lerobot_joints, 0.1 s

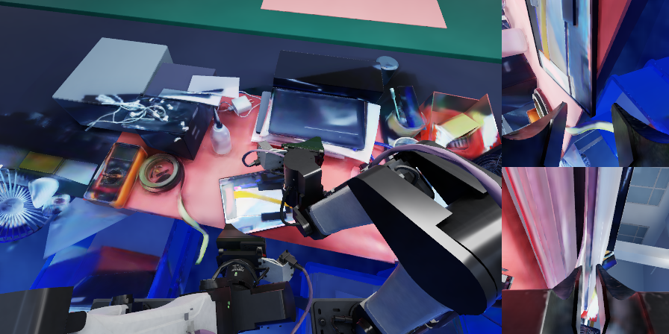R joints 28 109 27 63 37 -79, 395 -168 70, 95 -18 -25, 24 -4 97, 14. L joints -82 92 25 -2 -52 16, 169 44 8, 81 -11 -57, -58 -10 -81, 49. Camera 61 -2 558, 47 0 -88, 0 -100 0
{"right_j1.pos": 27.9, "right_j2.pos": 108.9, "right_j3.pos": 27.5, "right_j4.pos": 63.2, "right_j5.pos": 37.0, "right_j6.pos": -79.4, "right_grip.pos": 16, "left_j1.pos": -81.9, "left_j2.pos": 91.7, "left_j3.pos": 24.6, "left_j4.pos": -2.1, "left_j5.pos": -52.0, "left_j6.pos": 16.1, "left_grip.pos": 56}

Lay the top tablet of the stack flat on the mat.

{"right_j1.pos": 27.8, "right_j2.pos": 108.9, "right_j3.pos": 27.5, "right_j4.pos": 63.1, "right_j5.pos": 36.9, "right_j6.pos": -79.3, "right_grip.pos": 0, "left_j1.pos": -81.1, "left_j2.pos": 92.5, "left_j3.pos": 25.5, "left_j4.pos": -2.2, "left_j5.pos": -52.1, "left_j6.pos": 15.8, "left_grip.pos": 55}
